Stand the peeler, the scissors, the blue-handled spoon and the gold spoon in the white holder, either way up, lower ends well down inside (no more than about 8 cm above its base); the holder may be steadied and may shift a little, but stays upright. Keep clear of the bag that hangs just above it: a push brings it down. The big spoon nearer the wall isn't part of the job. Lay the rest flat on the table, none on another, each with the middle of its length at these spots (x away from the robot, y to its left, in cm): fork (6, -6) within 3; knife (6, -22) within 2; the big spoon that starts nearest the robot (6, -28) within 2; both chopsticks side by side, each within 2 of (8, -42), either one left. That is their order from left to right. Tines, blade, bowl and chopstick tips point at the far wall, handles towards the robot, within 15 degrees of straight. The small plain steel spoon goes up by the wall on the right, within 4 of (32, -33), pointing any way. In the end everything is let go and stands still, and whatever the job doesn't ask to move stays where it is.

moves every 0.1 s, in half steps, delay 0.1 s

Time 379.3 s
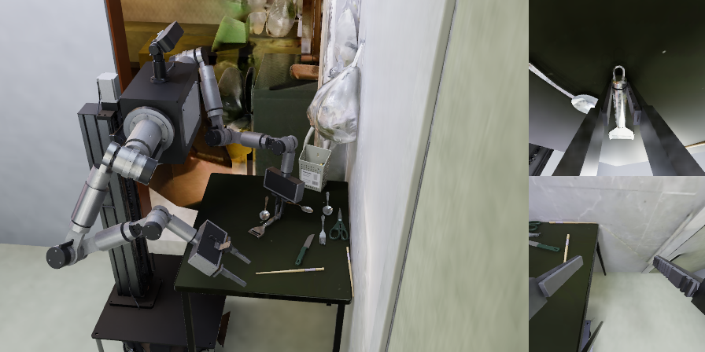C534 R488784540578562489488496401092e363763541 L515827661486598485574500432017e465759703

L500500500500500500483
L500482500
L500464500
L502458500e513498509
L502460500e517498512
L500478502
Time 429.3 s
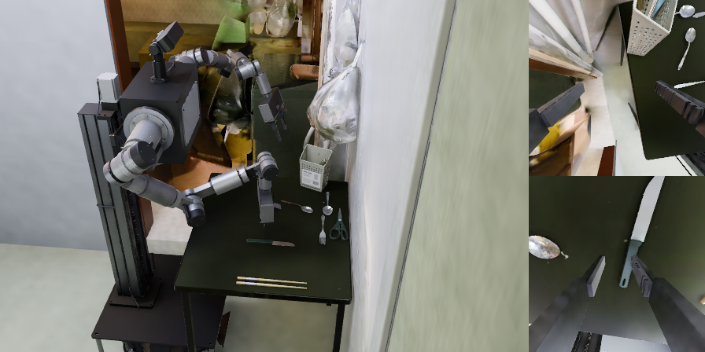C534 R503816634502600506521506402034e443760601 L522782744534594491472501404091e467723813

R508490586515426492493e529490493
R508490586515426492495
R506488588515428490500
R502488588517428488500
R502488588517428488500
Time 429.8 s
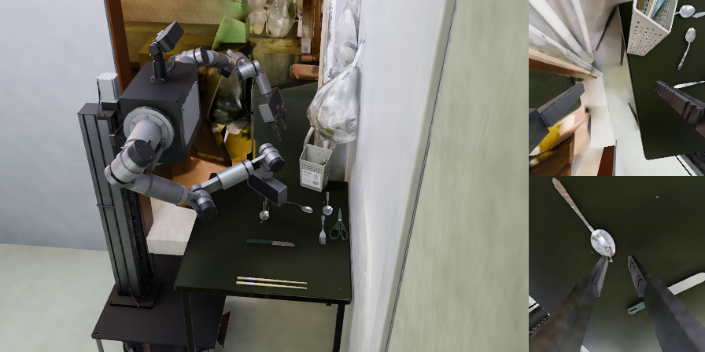C534 R504814658501597522581512443027e449755602 L522782744534594491472501404091e467723813

R501490578513434489500
R500490570513442489500
R500492550509458491500
R500494534505472493500
R500496518504486498500e516492496
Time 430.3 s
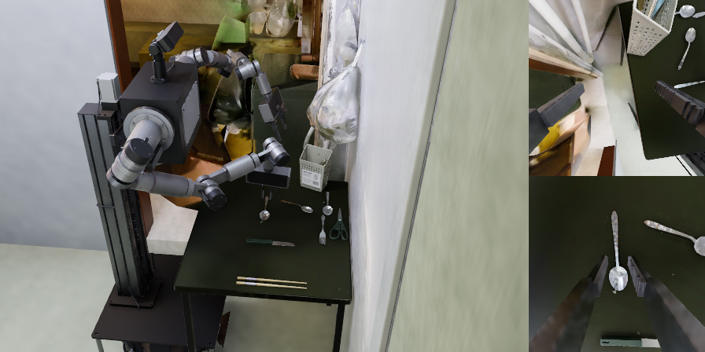C534 R504812674497595531599507489027e454749604 L522782744534594491472501404091e467723813

R500498504e509498493
R502500500
hold
hold
hold
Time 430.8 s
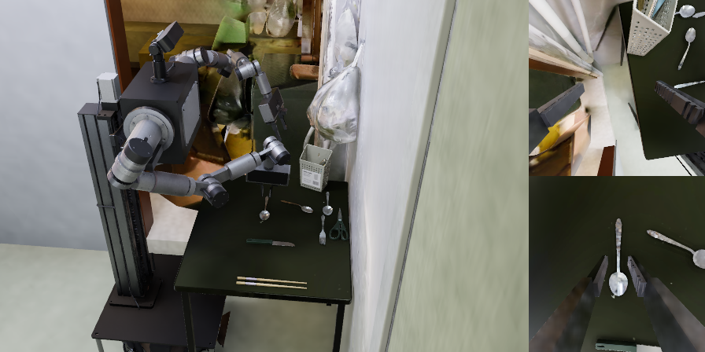C534 R504811675496595532599507491027e455748604 L522782744534594491472501404091e467723813

R498518504
R499538506
R497552506
R497562508498498498500
R496548504
R496528502
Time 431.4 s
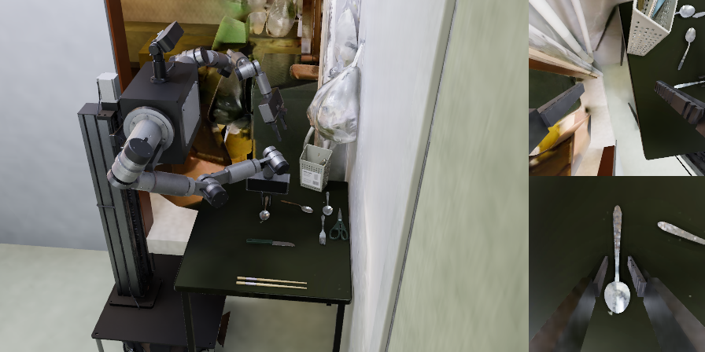C534 R503824677497595531599506491027e455749605 L522782744534594491472501404091e467723813

R498512502
R500504500
R500500500500500500474
R500500500500500500474
R500500500500500500485
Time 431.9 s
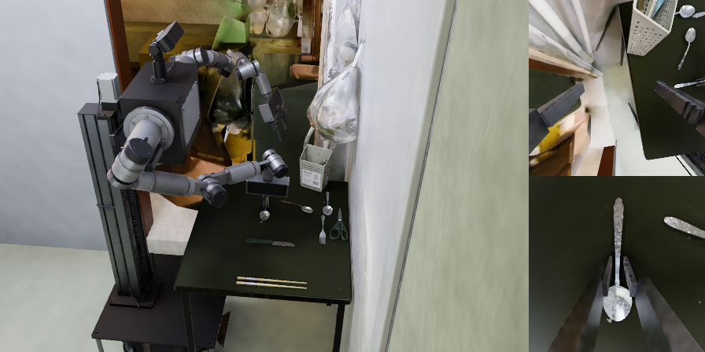C534 R503826677497595531599506491013e455749605 L522782744534594491472501404091e467723813

R500500500500500500488
R500500500500500500488
R500500500500500500488
R500482496
R499462494
R499460488
R498462480
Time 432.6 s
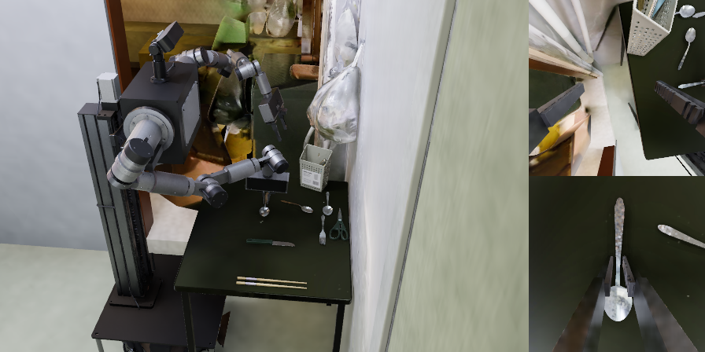C534 R503819676497595532600506492013e454749604 L522782744534594491472501404091e467723813

R499480488
R500496498e507504489
Re507502491
hold
hold
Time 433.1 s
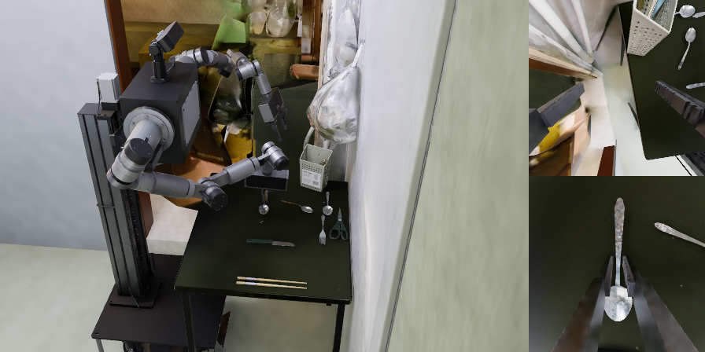C534 R502817674497595531599506492013e455751602 L522782744534594491472501404091e467723813

hold
hold
hold
R500500484500490500490
R499500470500480500490
R498502446498464498490
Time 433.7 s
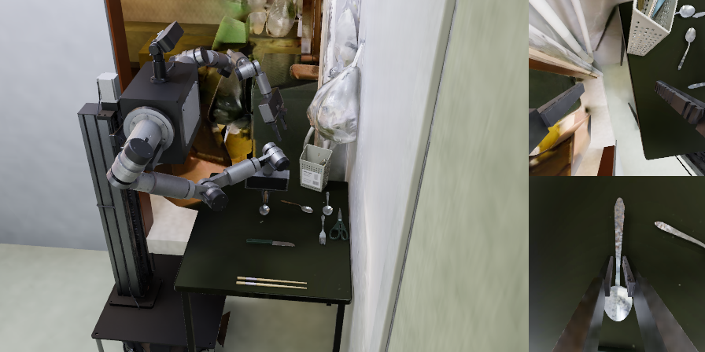C534 R502817671495595531600506499013e456751600 L522782744534594491472501404091e467723813

R496500428496450498490
R498500408496440500490
R500498395496432498490
R502498389496432498490
R502498389498432502490
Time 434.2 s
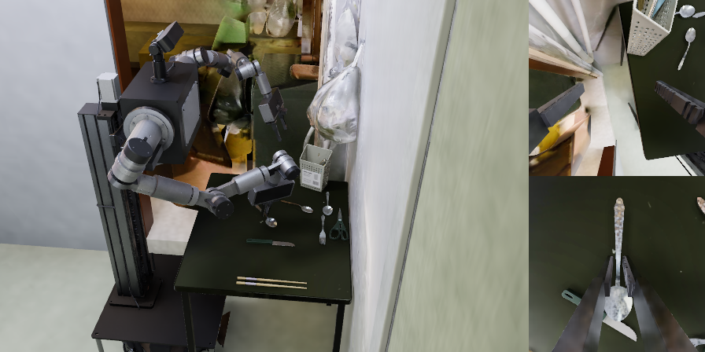C534 R501816646481596520582505557013e463752589 L522782744534594491472501404091e467723813

R504498391498434502490
R504498393498434502490
R506500395498436504490
R509498398500438504490
R509506415500450502490
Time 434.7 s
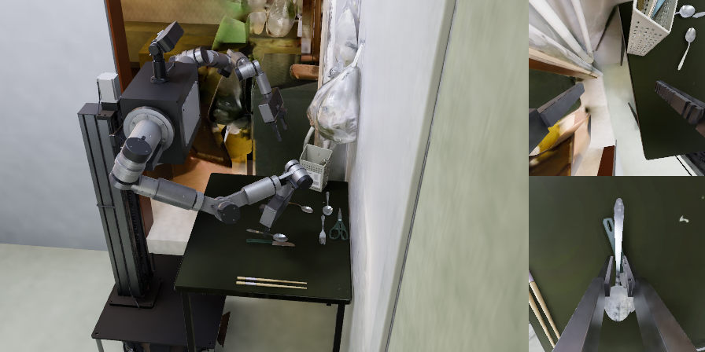C534 R503816618471596503530506595013e469751576 L522782744534594491472501404091e467723813

R508516429500460502490
R505532455500474502490
R502544478500490500490
R499536492
R500526498
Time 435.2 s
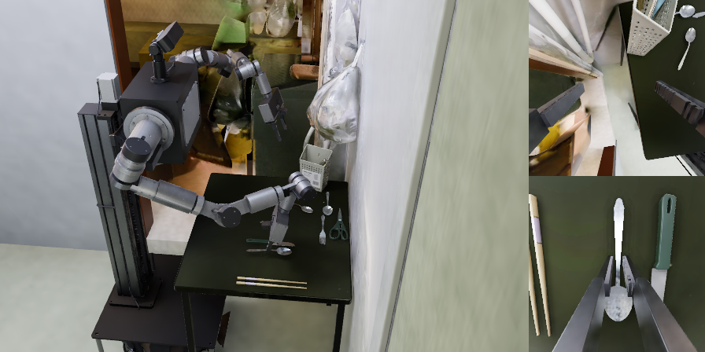C534 R504824607470595497509506599013e470752571 L522782744534594491472501404091e467723813

R500514500500500500515
R500504498500500500515
R500500500500500500509
hold
hold
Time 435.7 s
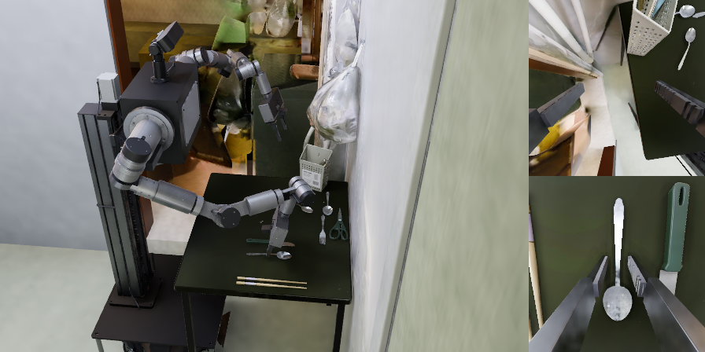C534 R504826607470595497510506599027e470752571 L522782744534594491472501404091e467723813

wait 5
R500482500
R500462502
R502446514500510502500
R501436524500520502500
R502454540500540502500
R502474556498556504500
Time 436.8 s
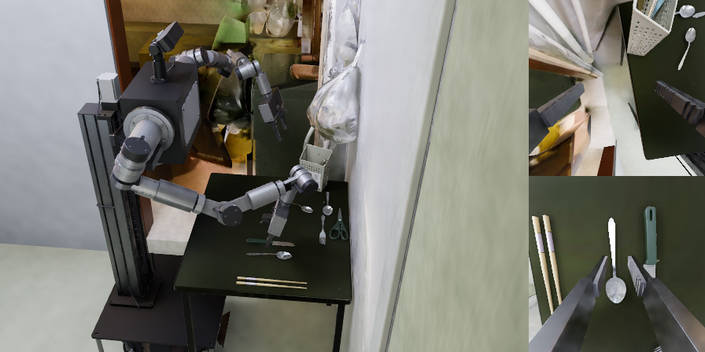C534 R504813612469595502528507596027e471750572 L522782744534594491472501404091e467723813

R503488564498566504505
R506498572500572504505
R508502572501574506500
R510502569501574506500e473516533
R512504569501574508500e472518535
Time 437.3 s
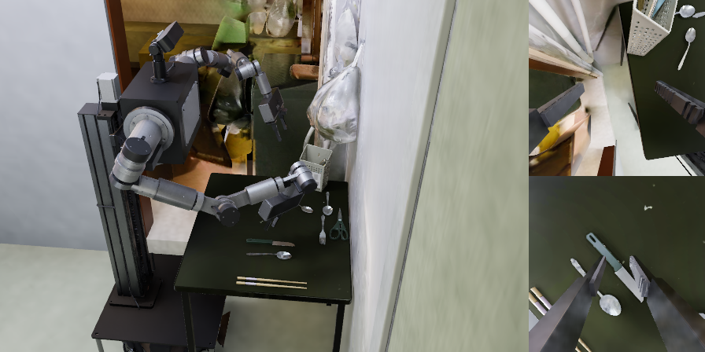C534 R507812630473594523583510555031e468751579 L522782744534594491472501404091e467723813

R512506569501574510500
R515504567503574510500
R515504567503574512500
R517504564504572514500
R519502562506572513500
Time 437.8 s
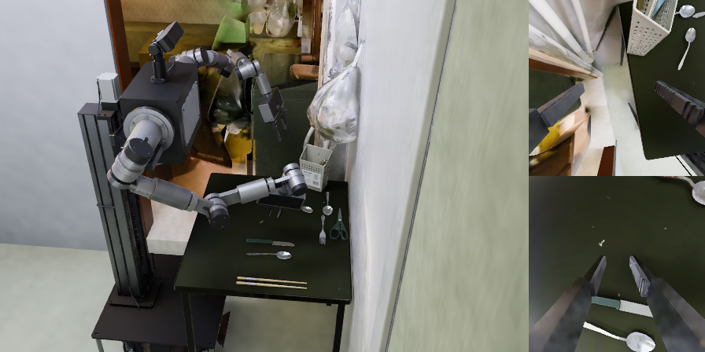C534 R511813649486590540597521486031e460755587 L522782744534594491472501404091e467723813

R521502560506572513500
R521504560508572513500
R523502558510572515500
R522502556510572517500
R524502554512572515500
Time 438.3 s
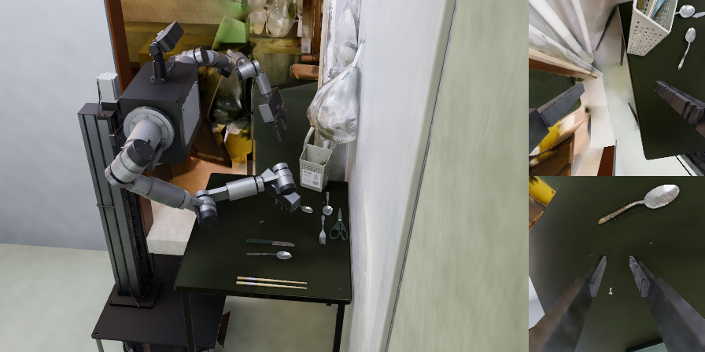C534 R518813664507586550559537428031e450758596 L522782744534594491472501404091e467723813

R524502552512572515500
R523502548514570517500
R523500548516570516500
R521502542516564514500
R518500536513556513500e482496518
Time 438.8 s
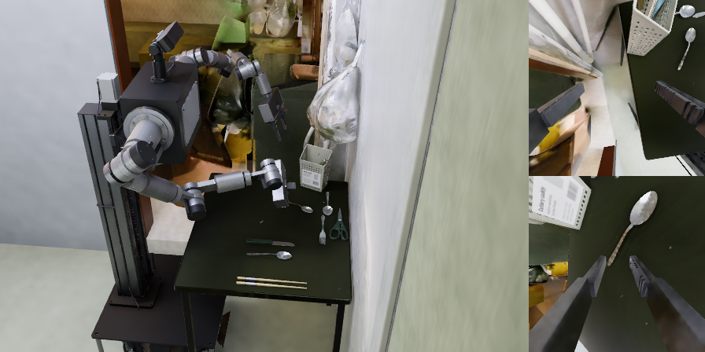C534 R525814677529582550496553415031e441757606 L522782744534594491472501404091e467723813

R513500525509540509500e495498507
R510500515507524505500
R505500508504514504500
hold
hold
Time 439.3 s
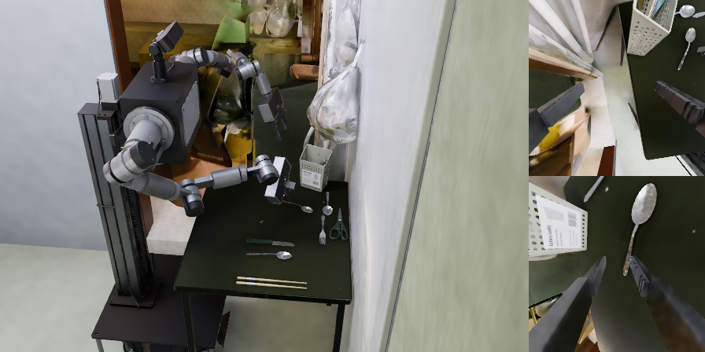C534 R527814681535581547474557422031e439756609 L522782744534594491472501404091e467723813

hold
hold
R505514508500498498469
R510528517500498498469
R515542523500498500480
R517550524500498500493
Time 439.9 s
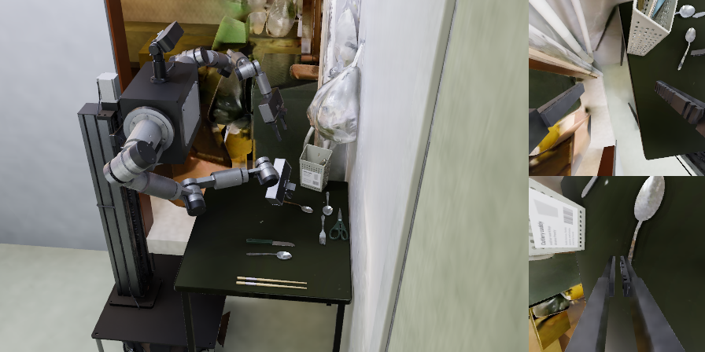C534 R529820684535580548476557422000e441755608 L522782744534594491472501404091e467723813

R512538515
R509524505
R494512487
R481502472
R477504470e468538479
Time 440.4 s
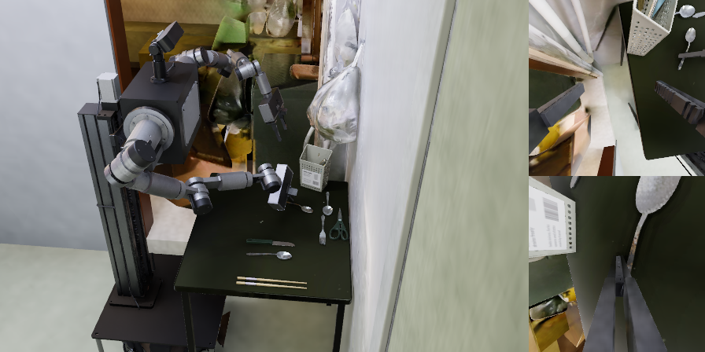C534 R529825684535580548476558422000e444754607 L522782744534594491472501404091e467723813

R479504470e475534477
R492490487498500500514
R503476506500500500507
R509468493492500497506
R510464479483502496500
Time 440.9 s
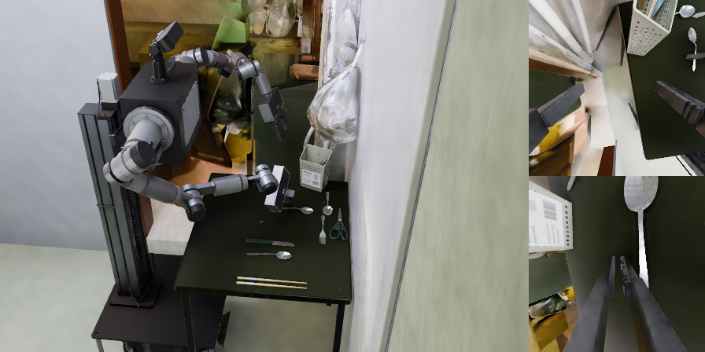C534 R527822680535582545476555420009e441758605 L522782744534594491472501404091e467723813

R512460464477502494512
R515458452471502495509e524490497
R512466460477502494508e525492493
R511474471483502496500
R504490483492500499500
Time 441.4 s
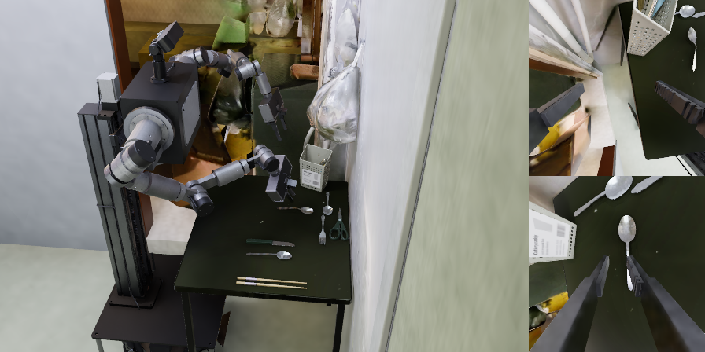C534 R530812670540588527476539411025e444756606 L522782744534594491472501404091e467723813

R504498496
hold
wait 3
R504516502500496500500
R510534503498492502500
R513548507498490502500
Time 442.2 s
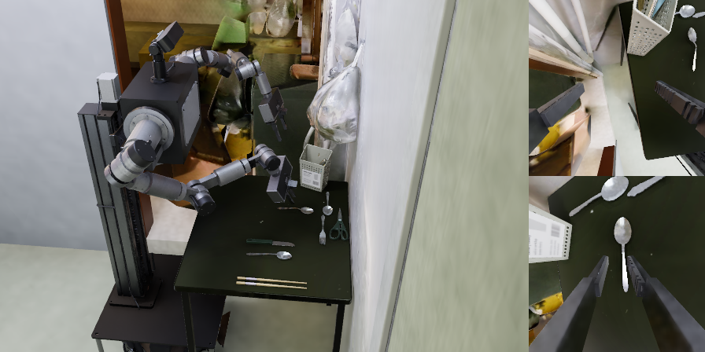C534 R531815671538588528479538410025e446755605 L522782744534594491472501404091e467723813

R517554510500488500500
R511542509500492500500
R505524506
R500512504500500500489
R500506504500500500489
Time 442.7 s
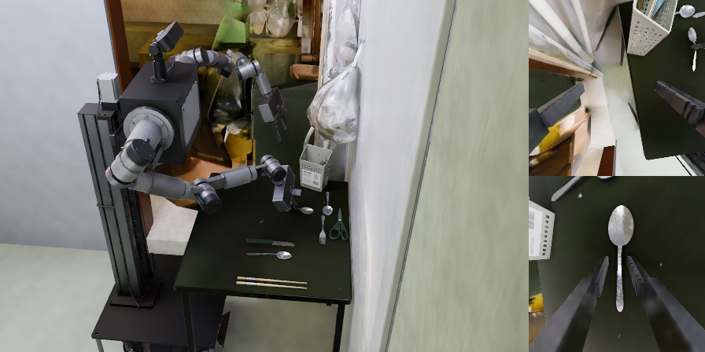C534 R533825672537588530485537408019e450753604 L522782744534594491472501404091e467723813

R500504502500500500495
Re507502493
R500500500500500500484e507502493
R502498500500500500485
R500500500500500500491
